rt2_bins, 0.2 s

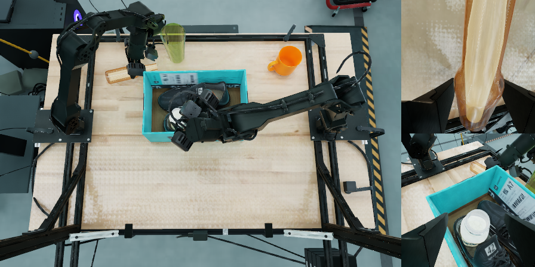R -13 57 220, 43 68 -59, 84 -54 0, 66. L 220 262 31, -39 33 -86, -92 -22 33, 52. Camera -244 -4 981, 22 0 -98, -1 -100 0

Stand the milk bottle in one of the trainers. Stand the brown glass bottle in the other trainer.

0 128 128 130 129 128 128 43 128 128 128 128 128 128 218
